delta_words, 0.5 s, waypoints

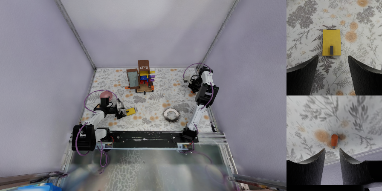R 462 905 588, -19 98 8, 43 1 91, 36. L -177 901 376, 85 47 25, 29 -2 -96, 71. Camera 957, -2 86 51, 100 2 0

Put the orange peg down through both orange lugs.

R right 1 down 16 away 5 cw 2 open 1 L right 4 down 12 away 4 ccw 1 open 1
